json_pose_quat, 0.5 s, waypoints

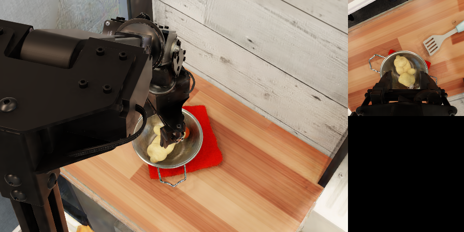R 242 94 66, -1 -1 -100, 39 92 -1, 45. Camera -7 -111 618, 42 31 -86, 59 -80 0
{"arm": {"position": [0.242, 0.094, 0.066], "rotation": [0.005, -0.198, -0.980, 0.006], "gripper": 0.045}}

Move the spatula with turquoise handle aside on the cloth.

{"arm": {"position": [0.216, 0.198, 0.056], "rotation": [-0.002, -0.471, -0.882, 0.007], "gripper": 0.034}}
